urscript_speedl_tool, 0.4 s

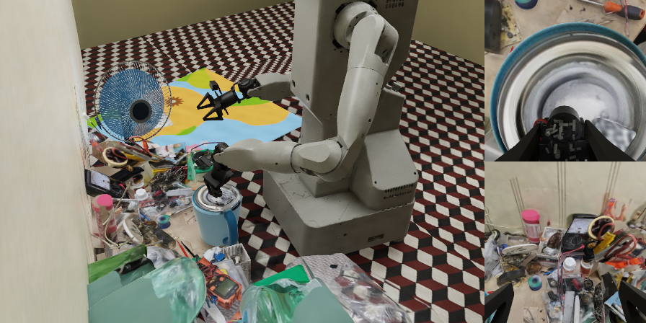R -161 1035 1866, -88 36 -31, -33 -2 94, 89. L -109 1221 1596, -23 94 24, 64 -4 77, 36. Camera 1471, 0 56 83, 100 0 0

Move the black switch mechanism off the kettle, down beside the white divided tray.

speedl(in_tool([0.000, 0.000, 0.000, 0.00, 0.00, 0.00]), a=5) # right
rq_move(2) # right
speedl(in_tool([-0.051, -0.110, -0.024, -0.23, -0.10, 0.11]), a=5) # left
rq_move(165) # left
